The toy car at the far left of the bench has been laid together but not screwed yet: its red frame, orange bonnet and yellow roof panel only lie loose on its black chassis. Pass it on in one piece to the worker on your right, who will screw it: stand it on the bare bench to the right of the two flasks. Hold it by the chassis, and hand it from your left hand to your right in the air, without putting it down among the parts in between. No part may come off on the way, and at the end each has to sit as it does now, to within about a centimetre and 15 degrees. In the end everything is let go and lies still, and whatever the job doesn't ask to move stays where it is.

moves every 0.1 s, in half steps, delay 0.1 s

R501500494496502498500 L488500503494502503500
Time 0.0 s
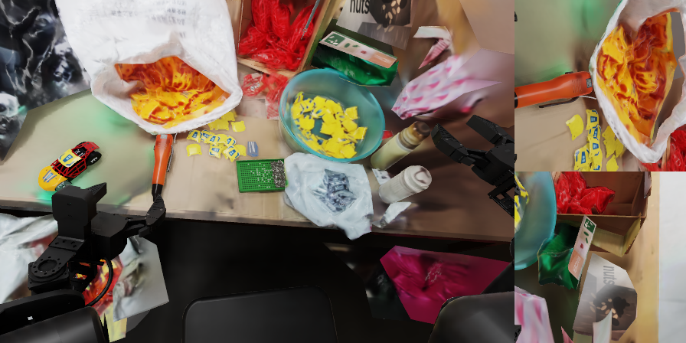C563 R628613341470528591595501532108e627639217 L456650300513559579598501483108e466631175

R501502486494502499500 L476498506488506505500
R502496474490504497500 L453492514481510510500
R503500464484506496500 L433492518473514513500
R504492453481506492500e547484532 L412490524465518517470
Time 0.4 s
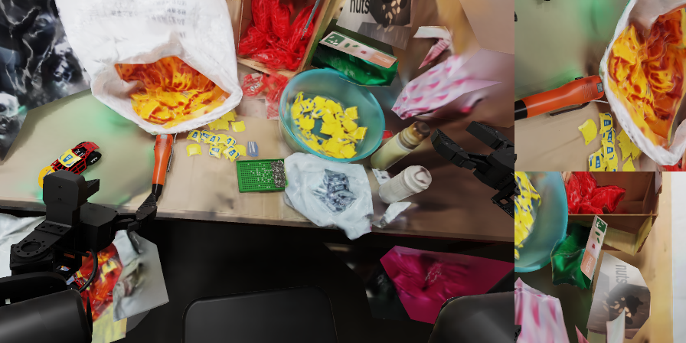C563 R628615336472537589596503529108e631638218 L448650302515571569597504475108e451626183

R507496445485506491500e572474493 L400492525459518518470
R507490467487506493500 L437494518475510512474
R517500450475510492500e648418492 L437502516475510512485
R520502430465514491500e690372474 L421512517461518514500
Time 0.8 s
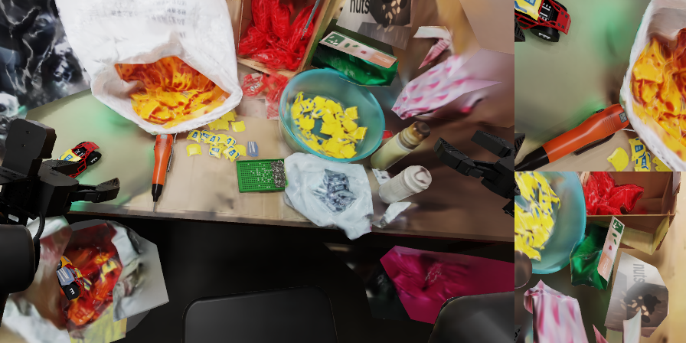C563 R627615331476544586596501526108e643632218 L434650305515586549593505463079e429606199

R520496408457516490500e706334453 L386508527456520520500e419328600
R522496388451520491500e702310447 L386520523456518520500
R523498381445522493500e677310455 L391526516461514518500
R523500397451520496500e636340469 L420522507471510513500e507494574
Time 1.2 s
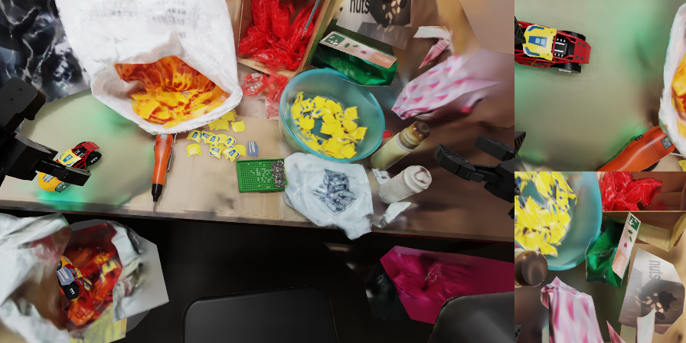C563 R627615325480552583597498524108e659621213 L419651310510596527587505451079e419586214

R523504403451520496500e607354480 L405520515467512515500e521518594
R519508420459516494500e575382489 L415520520469514513500e527524596
R513510445471510493500e546420496 L434520520473510511500
R507508471486504495500 L455514512483504508500
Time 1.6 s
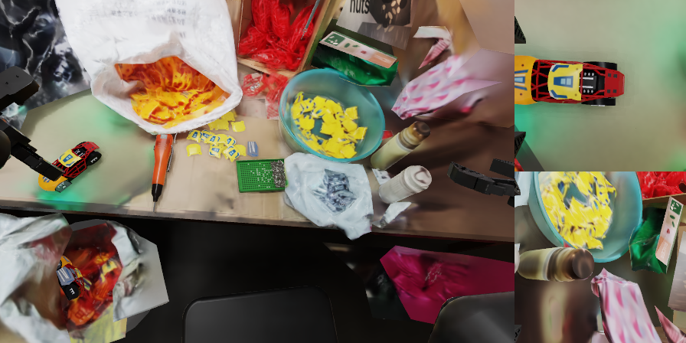C563 R630615310490572569599501514108e675600210 L401657313502600504581501442079e423589230

R504504484492502497500 L471510509490502505500
R503500492 L484504503
L496502500
hold
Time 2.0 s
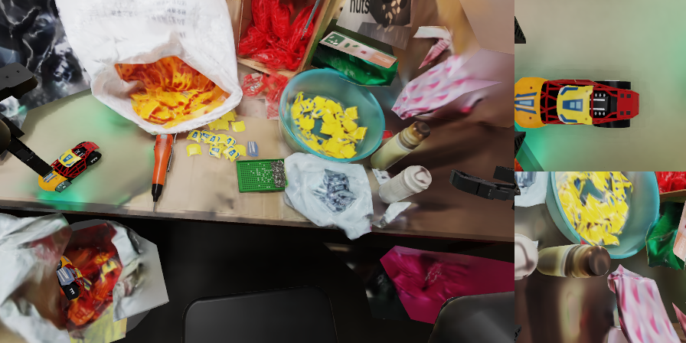C563 R631615308491574567599500513108e677596209 L398658314500600500581500441079e425590236

hold
L507508493500502498500
L513516485
L512534483500502500490
L510550483500502502490
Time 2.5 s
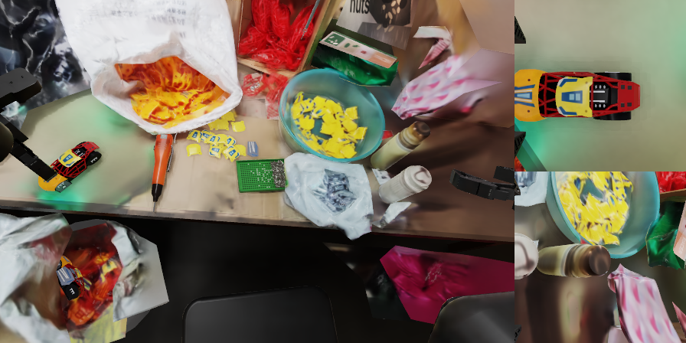C563 R631615308492574566599500513108e677596209 L399661312500600500580500440078e425591234

L509558487498502500492
L501554494
L500546500
L500538498
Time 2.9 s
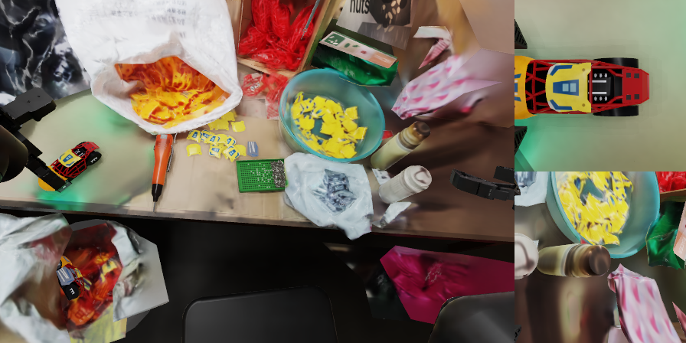C563 R631615308492574566599500513108e677596209 L400672310500600500579500439071e425594233

L500526498
L500520500
L500510500500500500474
L500504500500500500474
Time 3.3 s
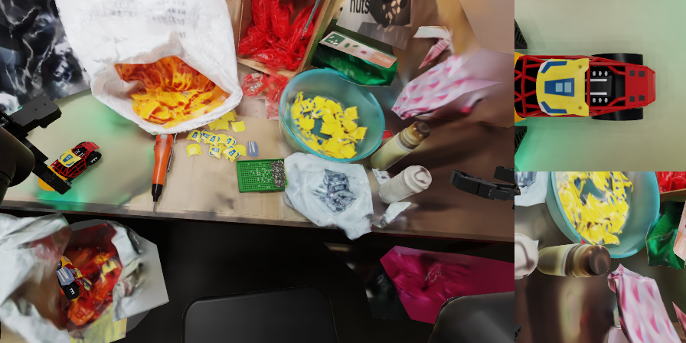C563 R631615308492574566599500513108e677596209 L400676310500600499579500439068e426596234

L500500500502500500480
L500500502502500500492
L500500500500500500492
L500500500500500500492
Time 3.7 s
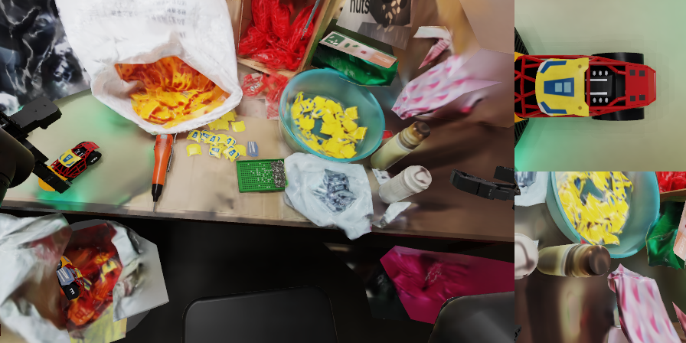C563 R631615308492574566599500513108e677596209 L400676310500600500580500439054e426596233

hold
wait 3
L502488498
L504476496
R490500501500496502500 L505450489
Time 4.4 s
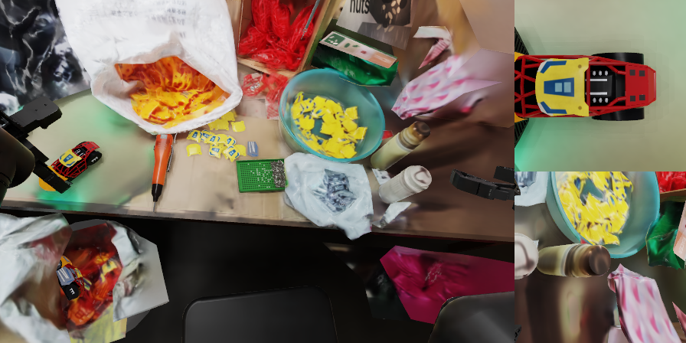C563 R631615308492574566599500513108e677596209 L401674310500600500579500439054e425594232

R482500502502494502500 L507430487
R468500503504490502500 L519408488500504502490
R452500502506486503500 L533396489500508502490
R436500504509480505500 L558406499502520502490
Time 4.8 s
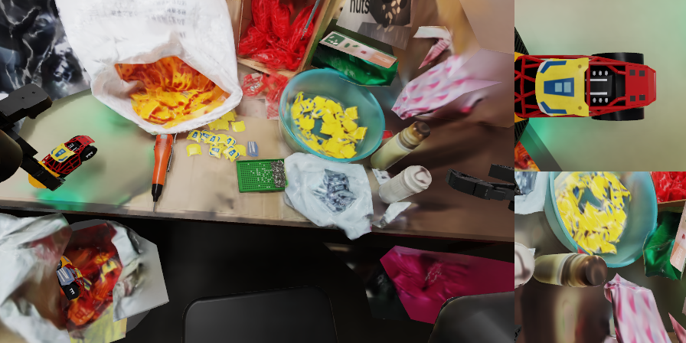C563 R625615309486572568598501519108e677597211 L405657307500600499578499438054e422589228

R426500505509476507500 L575424507502526500490
R416502506509472507500 L600452517500536500490
R410502506511472507500 L609470526502540500490
R408504505511472507500 L621484531500544500490
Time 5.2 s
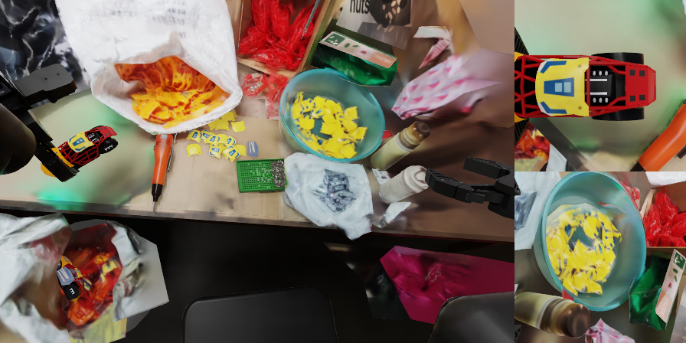C563 R610615310471567568593504536108e675601214 L423646309500600500562500422054e422586229

R406506503511472507500 L619488531500544500490
R408510505511472507500 L622490533500544500490e518502546
R406514503511470507500 L619488531500544500490e521498550
R408518503511472507478 L618486533502544500490
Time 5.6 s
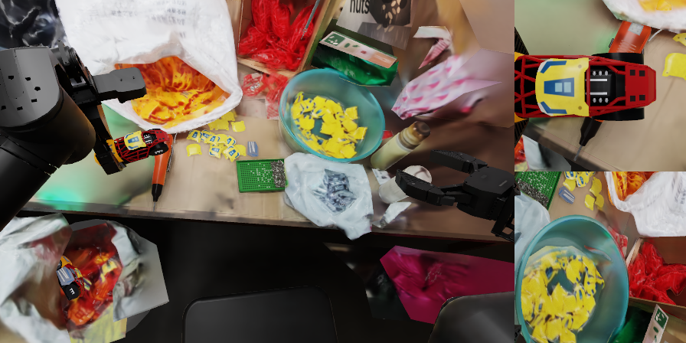C563 R594617312457561567585504552108e672606219 L444645315500600499539499408054e425588236

R408518503511472507478 L617488531502544500490
R408522501509472507481 L617488531500544500490
R408524501509472507490 L619488531500544500490
R409528498509474509500 L615488531500542500490e545484568
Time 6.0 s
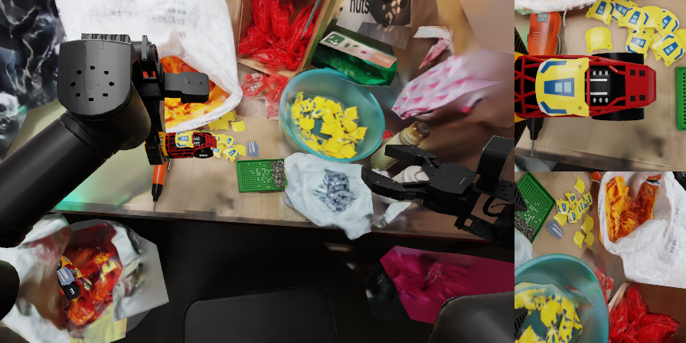C563 R577621314442554561574503567087e666614223 L469643321500600500508500400054e432590248

R411532498507474507500 L615490531500542500490e547474568
R419534495505476506500 L610486534502542502490
R430534499507478505500 L613488532502542502490
R440530498505482506500 L603490531500538502490
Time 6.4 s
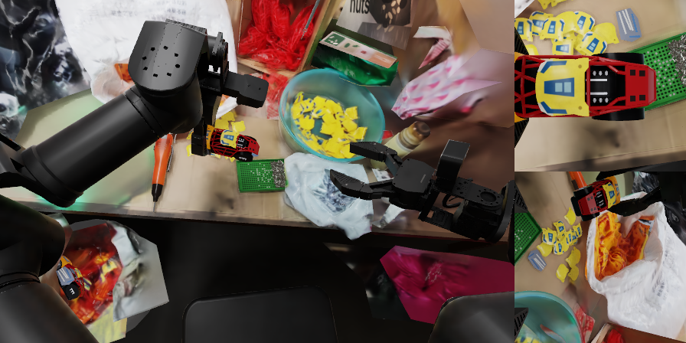C563 R559627315429545553560501580086e663618225 L496641328501600500473500404054e444587263

R447532497502484504500 L595490527500536502490e561472555
R458522500504488502500 L574492523500528500490e548464542
R464518499502490502500 L558492521500522502490
R474510498502492502500 L538494515500514502490
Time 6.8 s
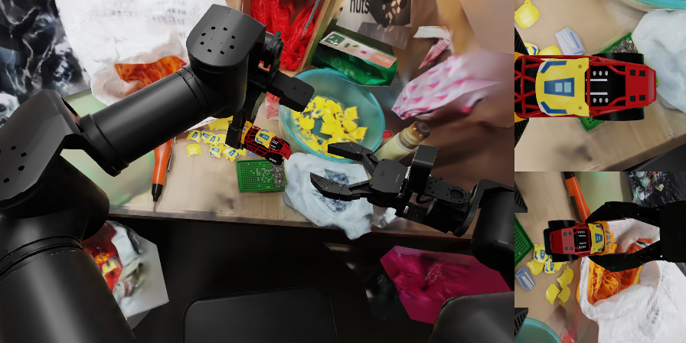C563 R551632315423543548553500585086e662618227 L513639332500600500453500412054e454583272

R482508500502494502500 L527496510500510500490
R488504497 L511498507e507474507
R494502499 L502498504e500476504
L492496503
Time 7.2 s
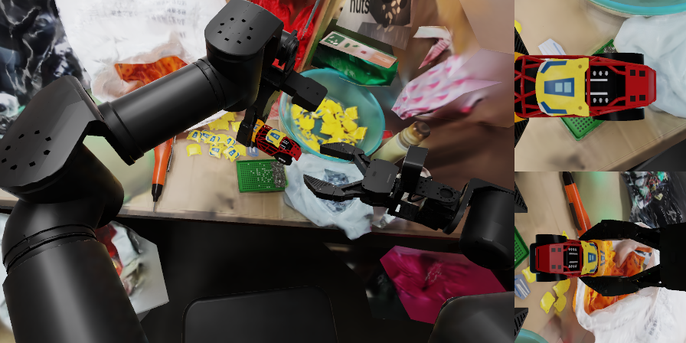C563 R549633315422542546551500586086e661619229 L517639333501600499448500414054e458581274

L494500501
L496500500
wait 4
R489506507
R475510514
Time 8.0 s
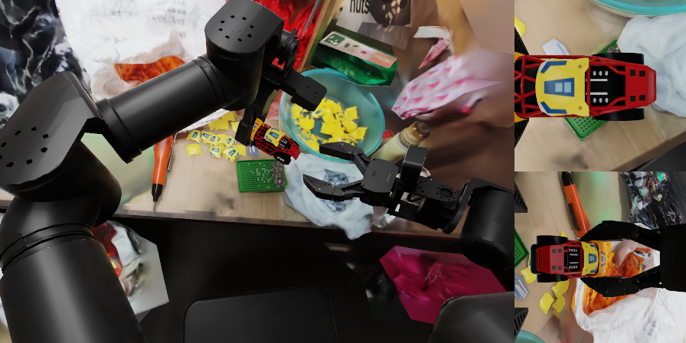C563 R548633316422542546551500586086e659620230 L517639333501600499449500414054e458580274

R460512522498502498500
R450512529
R450502529
R458500526
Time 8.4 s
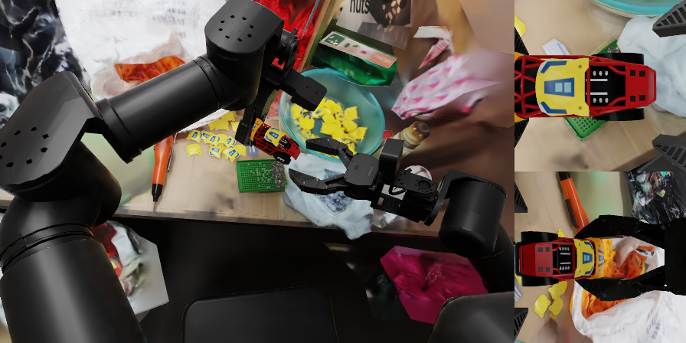C563 R539636320423543546551500586086e652624236 L517639333501600499449500414054e458580274

R470498519502500500484
R479498512502500500484
R490500505500500500463
R496500504500500500471
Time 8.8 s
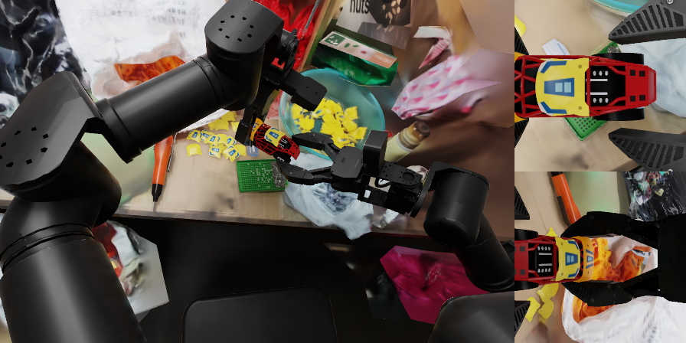C563 R534636323422543546551500586066e648626241 L516639333501600499449500414054e458580274

R500500502500500500480
R500500502500502500492
R502500502500502500492
R502500502500500500492
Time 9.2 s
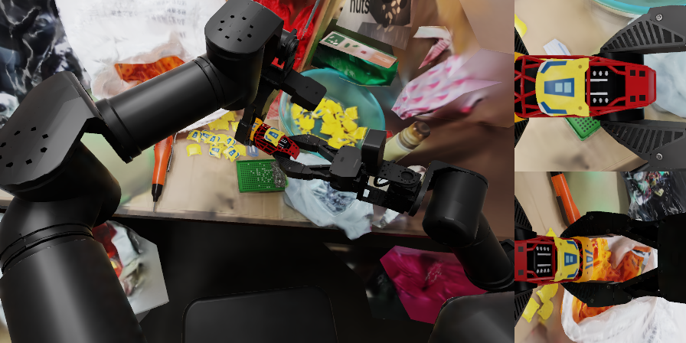C563 R534636323422543546551500586054e647626241 L516639334500600500449500414054e458580274

hold
Re496504496
Re493506495
hold
hold
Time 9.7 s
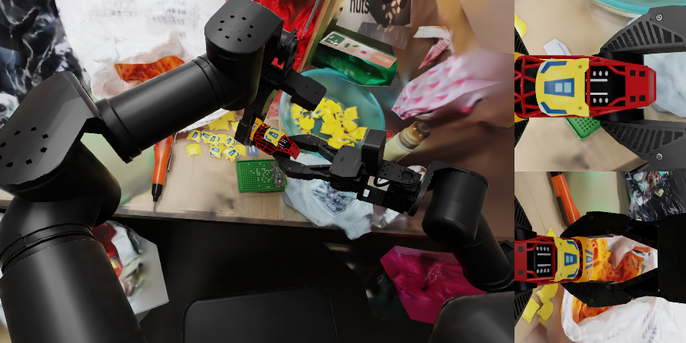C563 R534636323422543546551500586054e647626241 L516639334500600500449500414054e458580274

hold
L502500500500500500532
L500500500500500500532
L500500500500500500526
